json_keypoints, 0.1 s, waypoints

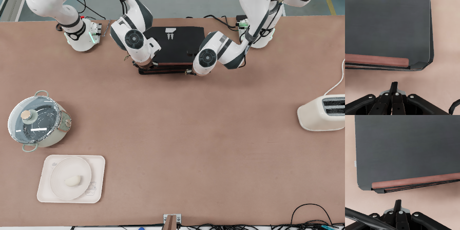R 245 -113 106, -27 2 -96, 10 100 -1, 0. L 249 151 53, -38 -1 -92, -6 100 2, 1. Camera 854 30 1052, -34 -1 -94, 1 100 -2
{"right": {"points": [277.8, -115.9, 221.1, 244.5, -123.4, 105.6, 246.4, -103.5, 105.4]}, "left": {"points": [294.6, 152.4, 163.9, 248.0, 161.7, 53.2, 249.3, 140.8, 52.9]}}

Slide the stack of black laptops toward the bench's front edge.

{"right": {"points": [304.2, -111.7, 167.2, 260.8, -123.6, 55.6, 260.2, -103.6, 55.5]}, "left": {"points": [287.9, 153.2, 144.2, 242.2, 161.5, 33.1, 243.2, 141.1, 33.0]}}
